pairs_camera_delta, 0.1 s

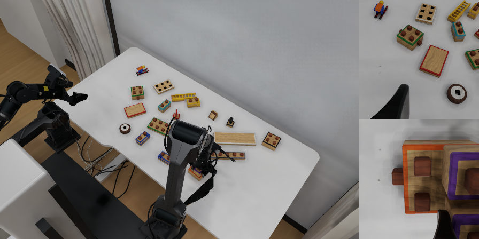R 83 212 1248, 0 62 78, 74 53 -42, 42. L -403 -115 1201, 61 -10 78, 71 51 -49, 100. Camera 1182, 0 -61 -79

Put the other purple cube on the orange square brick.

R: position x=+3 y=-3 z=+4 rotation rx=+0.7 ry=+0.1 rz=-0.6 grip=-42 | L: position x=+0 y=+0 z=+0
